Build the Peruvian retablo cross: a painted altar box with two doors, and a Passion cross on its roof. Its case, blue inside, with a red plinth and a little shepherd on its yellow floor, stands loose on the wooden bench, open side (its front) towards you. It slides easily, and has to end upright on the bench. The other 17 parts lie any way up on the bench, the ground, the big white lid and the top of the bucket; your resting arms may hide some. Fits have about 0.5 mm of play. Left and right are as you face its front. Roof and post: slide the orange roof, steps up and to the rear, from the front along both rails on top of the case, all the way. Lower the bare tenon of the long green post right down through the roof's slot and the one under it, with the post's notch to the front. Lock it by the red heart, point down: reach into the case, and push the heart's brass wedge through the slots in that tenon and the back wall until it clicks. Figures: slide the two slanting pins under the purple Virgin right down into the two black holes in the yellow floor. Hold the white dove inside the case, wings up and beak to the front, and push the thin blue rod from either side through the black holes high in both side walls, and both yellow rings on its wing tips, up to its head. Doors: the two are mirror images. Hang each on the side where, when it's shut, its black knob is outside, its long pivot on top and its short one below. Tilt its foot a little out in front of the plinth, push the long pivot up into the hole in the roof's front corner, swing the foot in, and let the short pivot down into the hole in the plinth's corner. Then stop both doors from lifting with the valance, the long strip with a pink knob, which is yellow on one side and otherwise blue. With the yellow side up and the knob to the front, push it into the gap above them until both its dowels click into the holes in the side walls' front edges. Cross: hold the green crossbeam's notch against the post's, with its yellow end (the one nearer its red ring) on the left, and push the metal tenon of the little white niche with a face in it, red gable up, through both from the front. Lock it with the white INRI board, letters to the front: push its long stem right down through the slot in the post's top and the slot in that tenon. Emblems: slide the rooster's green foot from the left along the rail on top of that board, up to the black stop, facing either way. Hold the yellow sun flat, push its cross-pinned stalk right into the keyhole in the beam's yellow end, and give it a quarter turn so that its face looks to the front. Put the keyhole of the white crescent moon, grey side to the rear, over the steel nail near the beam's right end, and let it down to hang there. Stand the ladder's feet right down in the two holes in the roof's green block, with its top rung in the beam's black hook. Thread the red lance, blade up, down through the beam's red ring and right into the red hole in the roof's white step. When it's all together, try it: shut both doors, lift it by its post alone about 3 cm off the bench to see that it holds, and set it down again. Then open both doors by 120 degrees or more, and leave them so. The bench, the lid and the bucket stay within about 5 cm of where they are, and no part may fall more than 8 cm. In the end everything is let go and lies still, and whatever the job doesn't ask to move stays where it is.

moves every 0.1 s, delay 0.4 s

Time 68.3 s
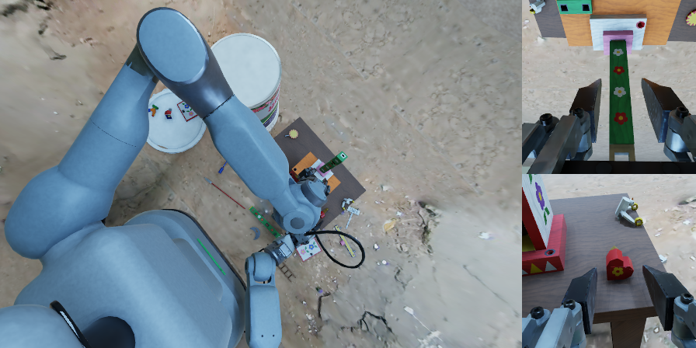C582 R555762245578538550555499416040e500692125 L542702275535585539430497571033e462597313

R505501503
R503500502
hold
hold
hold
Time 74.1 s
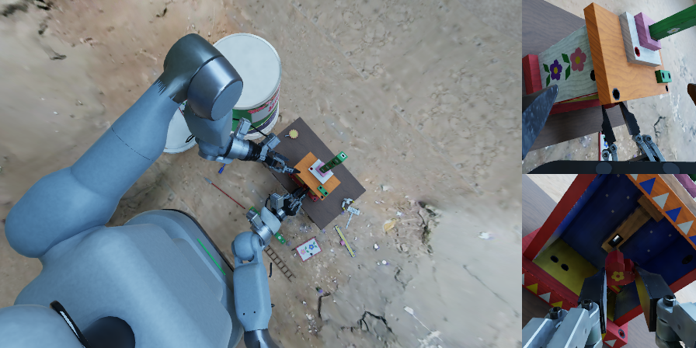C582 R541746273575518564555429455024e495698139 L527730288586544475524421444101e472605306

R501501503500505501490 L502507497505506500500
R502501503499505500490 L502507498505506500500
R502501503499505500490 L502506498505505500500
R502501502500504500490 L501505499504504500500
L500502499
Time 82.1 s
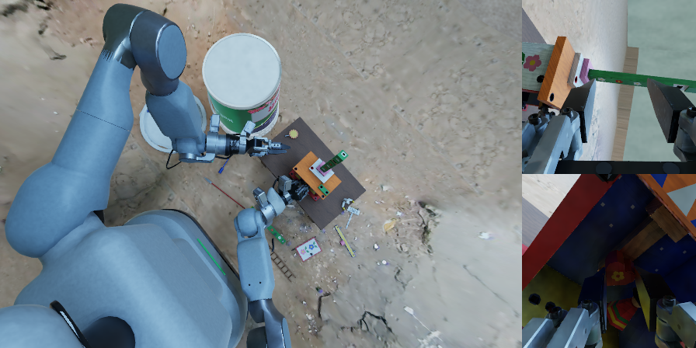C582 R550747283583517553547428448024e500701158 L518709298599514495514401510043e443609326

L507488495484490495500
L508489493484490494500e477524505
L508491493485489495500e473529505
L509493494484489495500
L511492491484490494500
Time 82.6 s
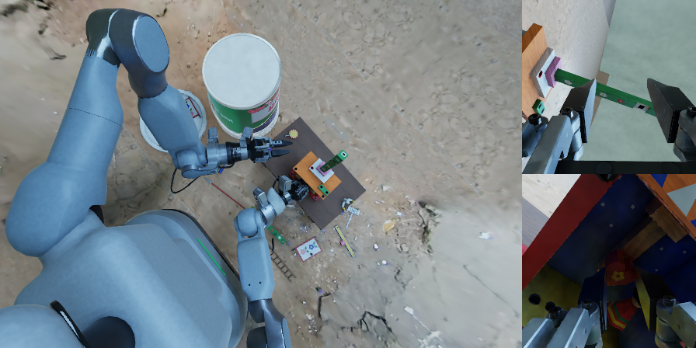C582 R550747283583517553547428448024e500701158 L521702297599506514500408540043e432616330

L511494490485490494500e488534497
L511495488484491494500e485539496
L510497492484490495500
L511497491484489494500
L513498487484490494500e499540487
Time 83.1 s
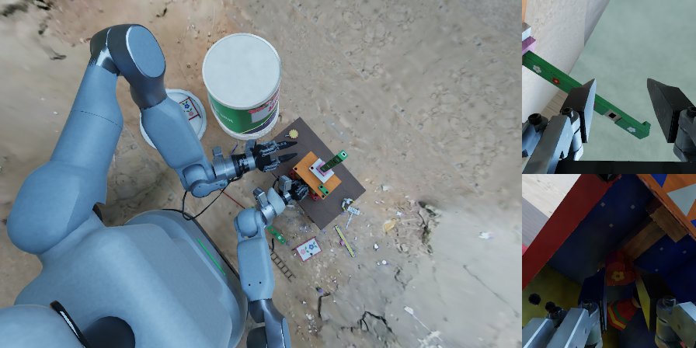C582 R550747283583517553547428448024e500701158 L526699294595503531482422561043e427630330

L513500488485491494500e493544485
L511503492484490494500
L512503490484490494500
L513503489485490494500e488553471
L511505491484489495500e486555466
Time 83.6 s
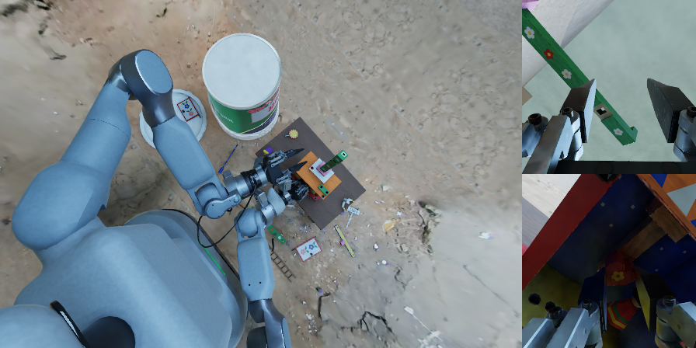C582 R550747283583517553547428448024e500701158 L531698289588505547463444574043e425649324

L510508491483489495500
L511507490484489494500
L511507491486490495500e496540461
L508508494488492496500
L506506496490494497500
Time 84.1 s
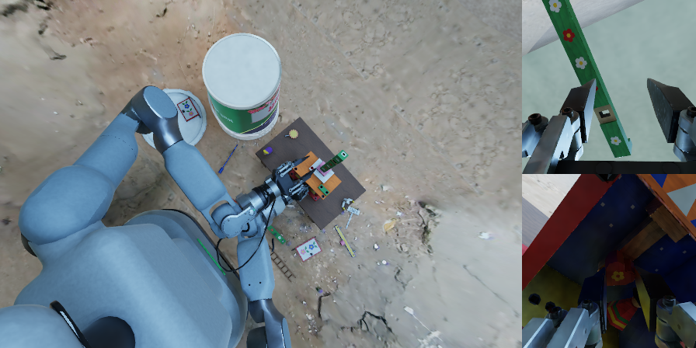C582 R550747283583517553547428448024e500701158 L537700283579512560445470578043e422672311

L504503498495496498500e493518477
L504502498495497498500e490520475
L502506498494496499500
L504503497494496498500
L505503496494496498500e495516473
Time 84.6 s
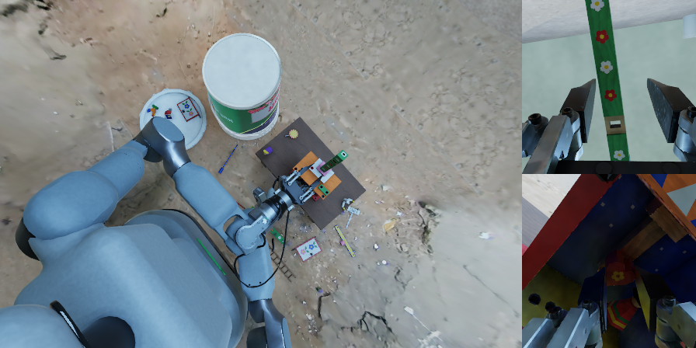C582 R550747283583517553547428448024e500701158 L542702279573518566435488575043e422686296

L504503497494496498500e492519468
L501505498494496499500
L501502501498498499500
Le496503494
Le496503495
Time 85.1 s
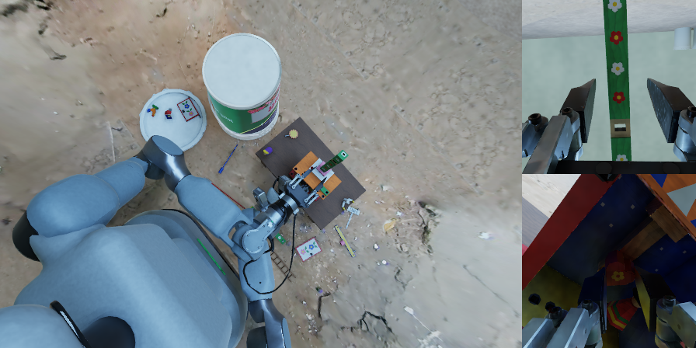C582 R550747283583517553547428448024e500701158 L544704277569523569430498571043e420693286

hold
hold
hold
hold
hold
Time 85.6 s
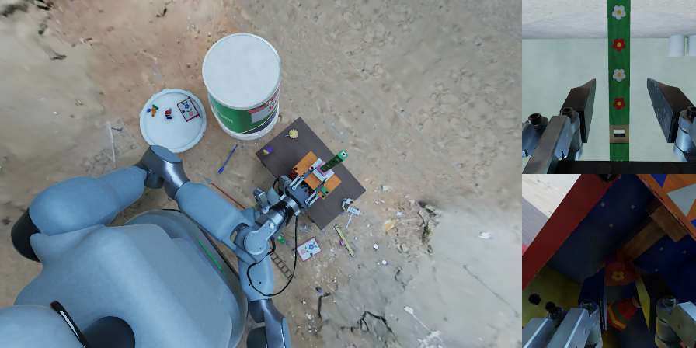C582 R550747283583517553547428448024e500701158 L544704277568524569429499570043e418696281

L505502505
L510505509
L512505512e497505488
L510503511e495507484
L505506510
L504504507
L505502505
L505501505e499504490
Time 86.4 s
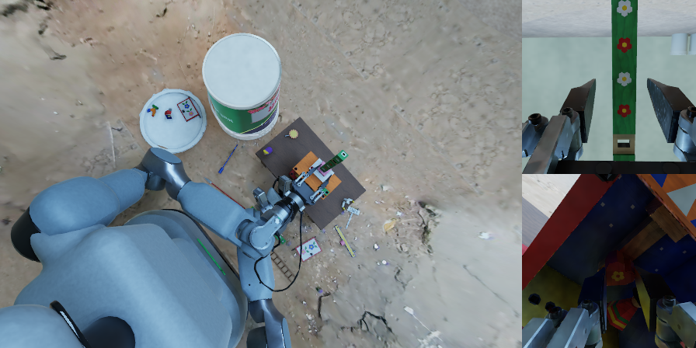C582 R550747283583517553547428448024e500701158 L548706280568524569429500571043e418697279

L505501506e498504489
L503504505
L504502505
L503501503
L502500502
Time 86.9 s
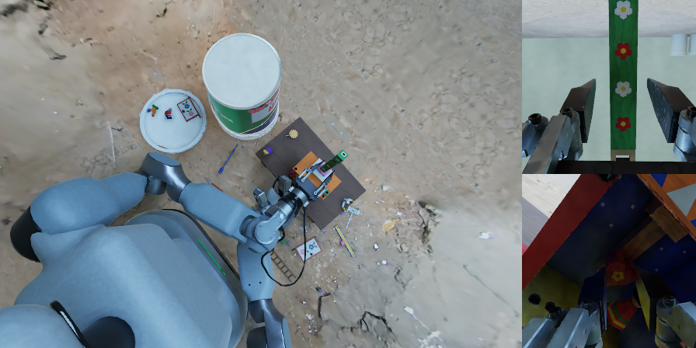C582 R550747283583517553547428448024e500701158 L551707283568524569429500570043e418698276

hold
hold
hold
L500499500499500500492
L500499500499500500492
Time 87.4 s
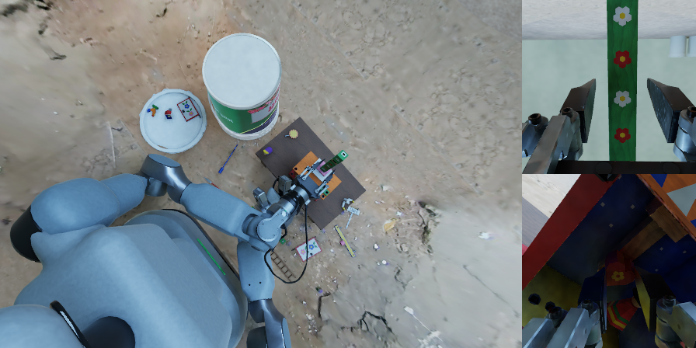C582 R550747283583517553547428448024e500701158 L552708285568524569429499570043e418698275

L500498500500500500484
L500499500500500500484
L500499500500500500484
L500499500500500500484
L500499500500500500486
L500499500500500500492
L500499500500500500492
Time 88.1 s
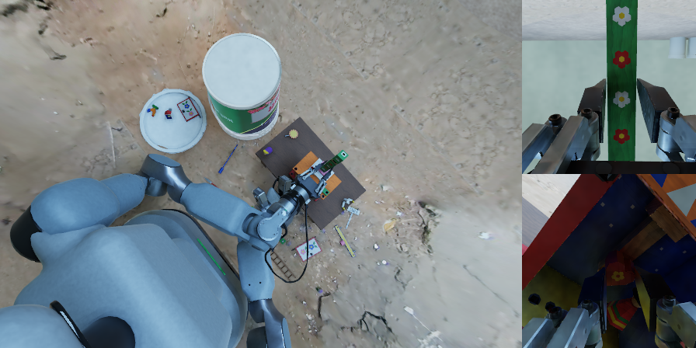C582 R550747283583517553547428448024e500701158 L552708285568525569429500570024e418698275

L500499500500500500492
hold
hold
hold
hold
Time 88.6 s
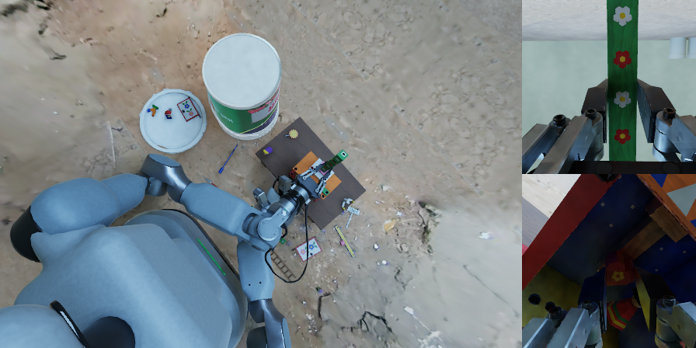C582 R550747283583517553547428448024e500701158 L552708285568525569429500570022e418698275

R501500501
hold
R502500502
R502500502
R503500502
R502500502e508498504
R502500501e508498503
R502500501
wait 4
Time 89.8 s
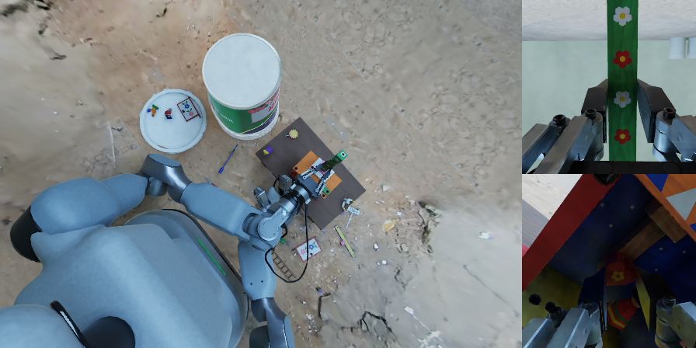C582 R551747283583517553547428448024e502700159 L552708285568525569429500570022e418698275

hold
R501501500500500500514 L500500499500500500539
R500500500500500500514 L500500500500500500539
R494498496500500500512 L494500495500500500529
R487497491 L487498490500500501510
R479496487 L480500492498502503500
R476496486500499500500 L476499499496503505500
R477498488500495499500e504497485 L471499511495503508500e468499502
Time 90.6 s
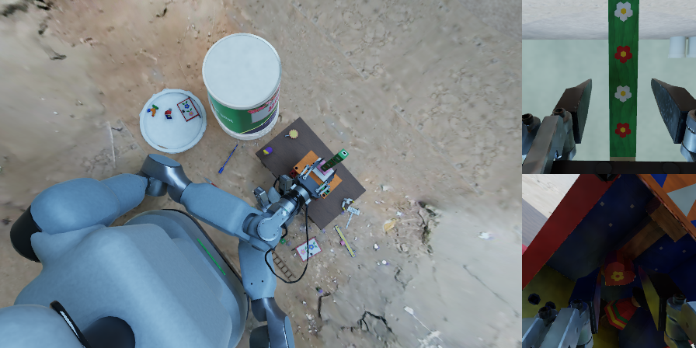C582 R551746283583517552547428448036e502700158 L551706284568524570428500570058e416698275

R479501489499493498500e510495484 L469497518494504509500e465498503
R486502493500495498500 L477499516495502506500
R488502497500492498500 L479498519495502507500
R490505496499489497500 L475503521493504510500
R493506495499490497500 L476497526495502508500
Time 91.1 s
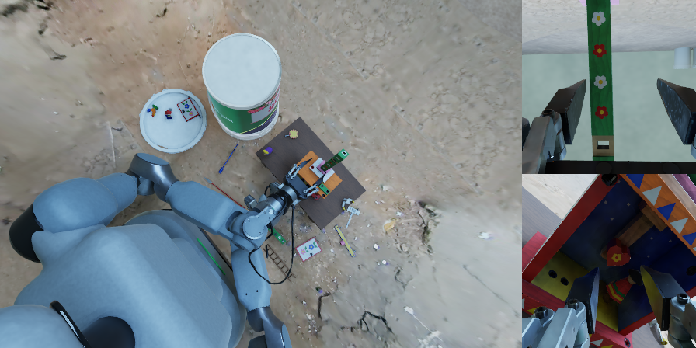C582 R542746277582516556548427451036e501700152 L541706284569534564432497574059e408698276

R493503497500488497500 L476500523494502509500
R493502497499485497500 L473503524493502512500
R497502496499489497500 L479500523496500509500e494485526
R498494495500488497500 L480502521495499509500e499483530
R498491492499484497500 L476508522493500514500
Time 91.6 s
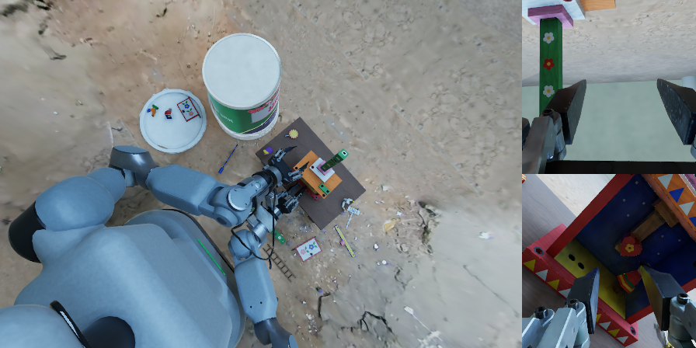C582 R537748275572513568552425460036e508696145 L529706293566551555438496578059e398694283

R506483485499482497500 L476509525492498514500
R506475485500482498500 L478511524492496514500e506450562
R508469485501484499500 L482515519492496513500e508432574
R506467486502486500500 L485513521495496512500
R505471488502489500500e513471477 L489513512495497509500
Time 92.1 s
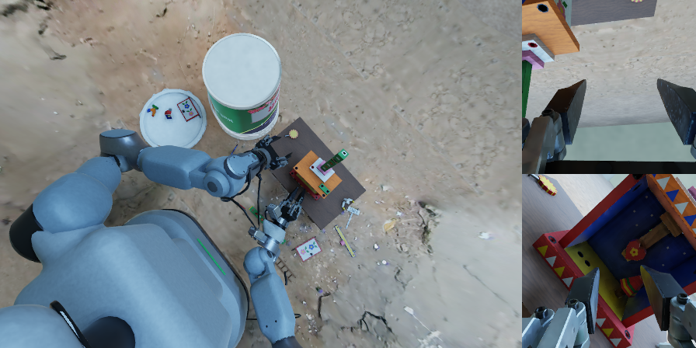C582 R536747271553512584557421476036e521686136 L516710301552572545440493580059e396686294

R502471488502491500500e509473478 L491514510495496508500e509472521
R501468486502491501500 L490518507493495509500e512472520
R500467486502490501500 L491518509494495509500
R496465487503491501500 L492520507493494509500
R491465487504492501500 L493522503492493508500e513488508
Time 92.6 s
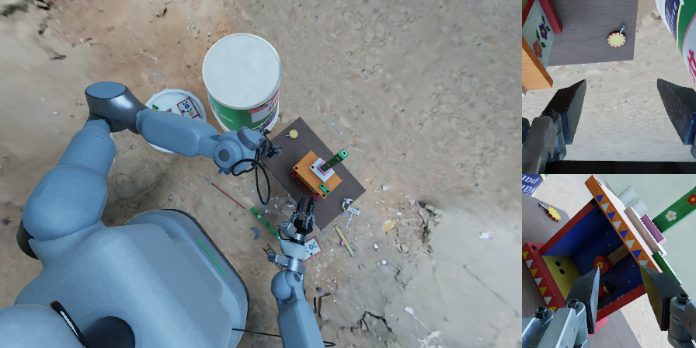C582 R540732263529510595560421490036e535666121 L509717306533588535437493577059e401665317

R489468489504492502500 L494520504493493507500e512487508
R484471489504493502500 L494521503493493507500
R479472490504494502500 L495522502492493507500
R477475491504494502500 L495521500492493506500e511491505
R484486494503496501500e496495492 L497513503495495504500e508484508
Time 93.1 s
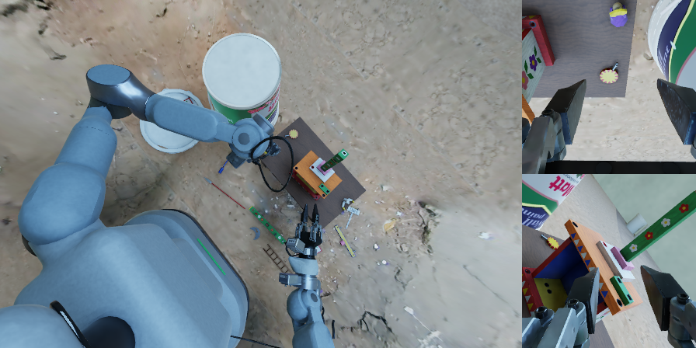C582 R537716255513506599564423496036e538652112 L505726307517595525431494572059e406657322

R486491496502497501500e495498494 L497510505497496503500
R484491496502498502500 L496511503496496503500
R485490496502498502500 L496512500496496503500e506488505
R487492497502498501500 L498511499496496502500e507484507
R489493497502498501500 L497507504498497502500
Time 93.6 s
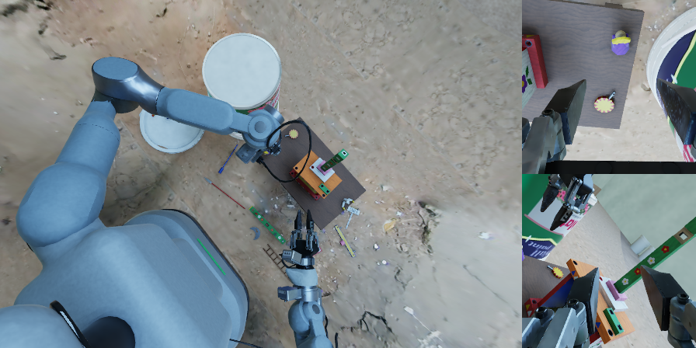C582 R529706251504500600565424497036e538646107 L504734307508599515425496566059e411653324

R490495498 L496506505499497502500
R492496498 L497506503498498502500
R492496498501499501500 L498506501498498502500e506485506
R493496498 L499506501498498501500e507482507
R493496498501498501500 L498505504499498501500
